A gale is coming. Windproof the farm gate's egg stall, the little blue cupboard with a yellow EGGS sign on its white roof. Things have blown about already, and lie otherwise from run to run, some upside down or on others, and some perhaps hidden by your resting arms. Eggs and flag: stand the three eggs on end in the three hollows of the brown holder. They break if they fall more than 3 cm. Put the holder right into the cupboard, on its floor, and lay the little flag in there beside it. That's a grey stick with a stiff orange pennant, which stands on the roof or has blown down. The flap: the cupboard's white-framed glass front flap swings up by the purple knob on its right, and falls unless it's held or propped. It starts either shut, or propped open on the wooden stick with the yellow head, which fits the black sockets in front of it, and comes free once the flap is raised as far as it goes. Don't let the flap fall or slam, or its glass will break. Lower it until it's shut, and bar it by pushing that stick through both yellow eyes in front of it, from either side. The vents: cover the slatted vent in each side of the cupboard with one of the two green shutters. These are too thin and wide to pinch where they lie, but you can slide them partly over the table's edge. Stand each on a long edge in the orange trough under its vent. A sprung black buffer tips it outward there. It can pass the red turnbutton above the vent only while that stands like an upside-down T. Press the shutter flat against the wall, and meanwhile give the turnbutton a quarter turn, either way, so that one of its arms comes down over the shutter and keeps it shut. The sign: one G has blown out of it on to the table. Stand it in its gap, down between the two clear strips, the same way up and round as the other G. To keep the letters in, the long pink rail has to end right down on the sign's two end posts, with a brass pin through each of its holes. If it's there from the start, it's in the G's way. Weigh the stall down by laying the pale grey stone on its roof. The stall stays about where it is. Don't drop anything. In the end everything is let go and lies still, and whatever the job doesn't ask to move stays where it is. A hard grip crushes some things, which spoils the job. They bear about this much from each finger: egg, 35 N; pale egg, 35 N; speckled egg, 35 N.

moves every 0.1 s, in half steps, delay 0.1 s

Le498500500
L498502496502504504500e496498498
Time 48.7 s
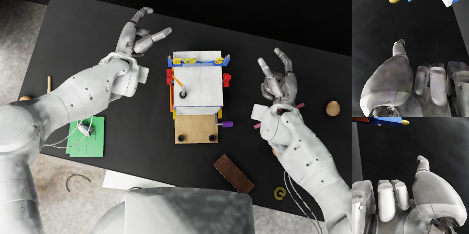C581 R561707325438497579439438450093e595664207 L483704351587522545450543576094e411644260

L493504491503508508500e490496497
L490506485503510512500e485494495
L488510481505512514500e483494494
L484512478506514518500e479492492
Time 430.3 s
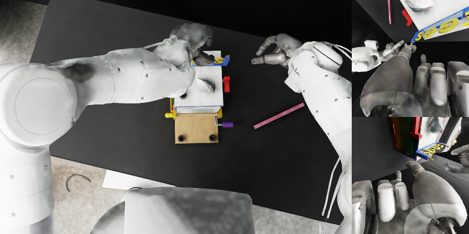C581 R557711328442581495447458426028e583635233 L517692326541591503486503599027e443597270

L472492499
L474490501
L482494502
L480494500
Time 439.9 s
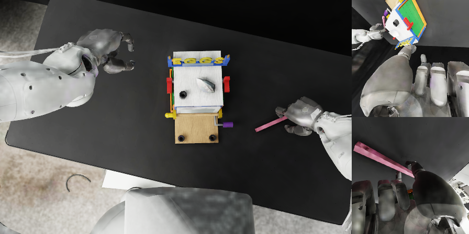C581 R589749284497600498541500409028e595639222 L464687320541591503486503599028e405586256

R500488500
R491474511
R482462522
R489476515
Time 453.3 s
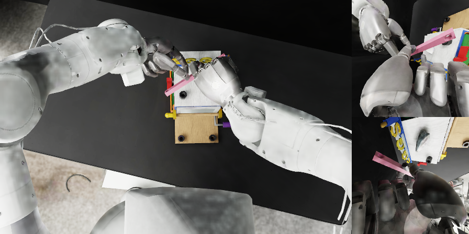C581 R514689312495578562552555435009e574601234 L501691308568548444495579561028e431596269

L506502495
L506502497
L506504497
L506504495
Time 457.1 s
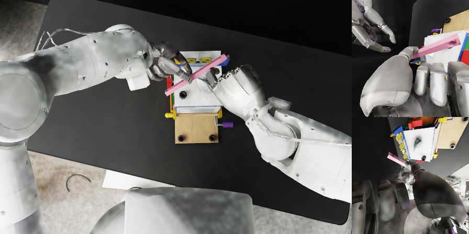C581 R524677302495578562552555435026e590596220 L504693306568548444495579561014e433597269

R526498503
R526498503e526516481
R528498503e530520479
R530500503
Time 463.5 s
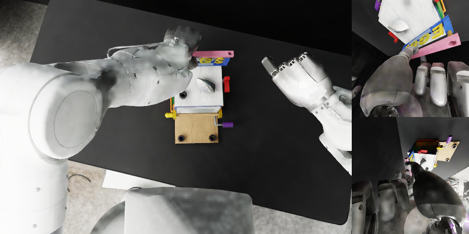C581 R555669306495578562552555435026e603600203 L507699326516599504496497600014e453592267

L500506500
L498506500
L498506500
L500506500
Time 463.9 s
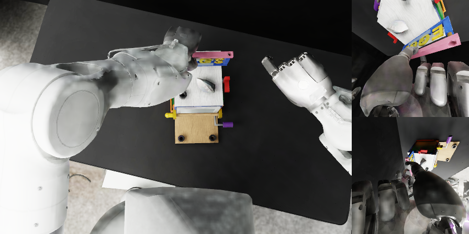C581 R555669306495578562552555435026e603600203 L507700326516599504495496600014e454593267

L502506500
L500504500
L500504500
L500506500
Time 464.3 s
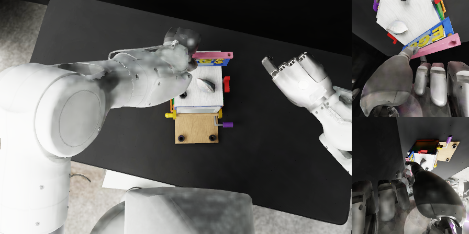C581 R555669306495578562552555435026e603600203 L507701326516599504495496600014e454594267

L500508500e492510505
L500506500e492510505
L500506500
L500506500
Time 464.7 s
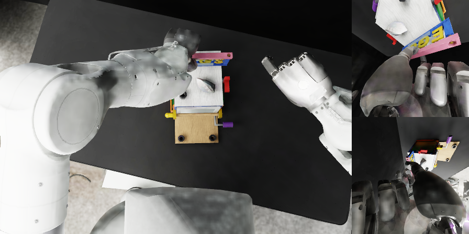C581 R555669306495578562552555435026e603600203 L507702326516599505496496600014e453595268

L500506498
L500504500
L500506500
L500506500
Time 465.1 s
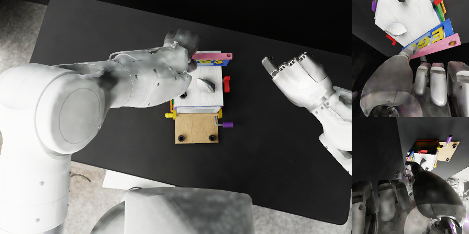C581 R555669306495578562552555435026e603600203 L507703326516599504495496600014e453596268

L500506500
L500506500
L500508500
L500506498
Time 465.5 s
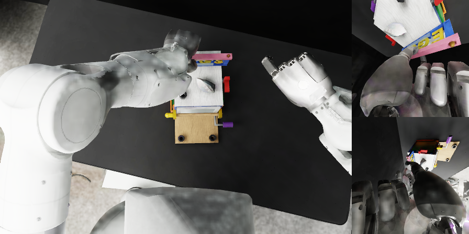C581 R555669306495578562552555435026e603600203 L507704326516599505495496600014e453597268

L500500500
L500500500
L500508500
hold
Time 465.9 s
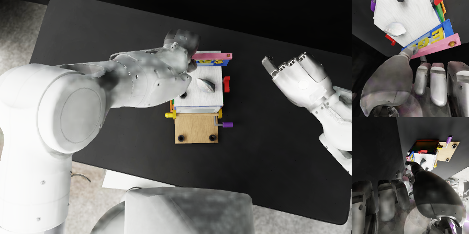C581 R555669306495578562552555435026e603600203 L507704326516599505495496600014e453597268

hold
hold
L500500500500500500519
L500500500500500500519
L500500500500500500512
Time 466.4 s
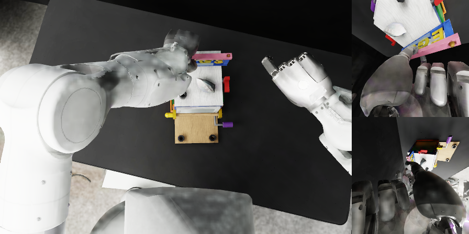C581 R555669306495578562552555435026e603600203 L507704326516599505495496600020e453597268

hold
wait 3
L500478500
L500456500
L470436499502500500507
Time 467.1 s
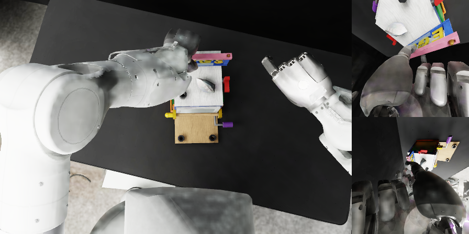C581 R555669306495578562552555435026e603600203 L507701326515599504496496600027e452594267

L441426494500500500507
L452450499
L470480501
L474490497
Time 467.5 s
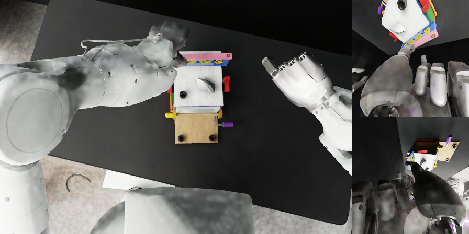C581 R555669306495578562552555435026e603600203 L499691325515599504496496600033e445584265

L474488497
L476488498e493482491
L476490498e495484490
L480490498
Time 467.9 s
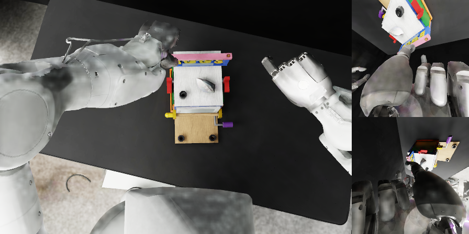C581 R555669306495578562552555435026e603600203 L492688324515599504496497600033e442581263

L480492498
L482492498
L484492498
L486492499
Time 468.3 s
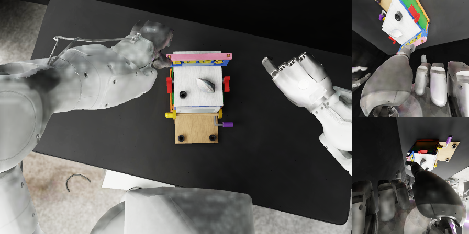C581 R555669306495578562552555435026e603600203 L488687323515599504496496600033e439579262

L488492499
L488494499
L488494499
L490494499
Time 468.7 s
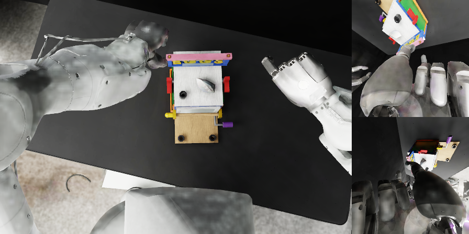C581 R555669306495578562552555435026e603600203 L485686322515599504496496600033e437577261

L492496499
L492496499
L494496501
L494496501
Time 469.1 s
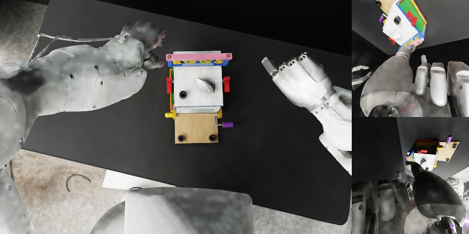C581 R555669306495578562552555435026e603600203 L483685322515599504496496600033e436576260

L494498499
L494498501
L494496501
L496496498
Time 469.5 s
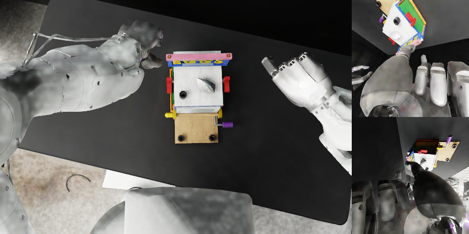C581 R555669306495578562552555435026e603600203 L482684322515599504496496600033e435576260

L496496498
L494498501
L494498501
L494496499
